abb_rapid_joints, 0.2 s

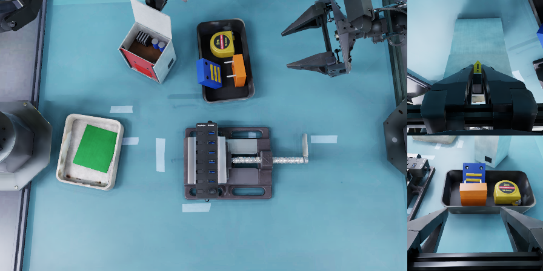R joints -60 4 55 -81 -59 33, 181 -160 122, -10 92 -38, 99 11 1, 64. L joints 40 32 -27 -7 104 -20, 263 120 156, -30 21 -93, -52 -86 -2, 7. Camera -152 4 806, 22 3 -98, 0 -100 -3
T_ROB_R: MoveAbsJ [-59.6,4.3,54.9,-81.2,-58.7,33.0], vmax, fine, tool0;
T_ROB_R: g_MoveTo 64.5;
T_ROB_L: MoveAbsJ [40.0,32.2,-27.3,-6.5,104.4,-20.2], vmax, fine, tool0;
T_ROB_L: g_MoveTo 7.5;

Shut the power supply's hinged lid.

T_ROB_L: MoveAbsJ [39.8,30.4,-26.3,-6.5,103.6,-20.2], vmax, fine, tool0;
T_ROB_L: g_MoveTo 0.0;
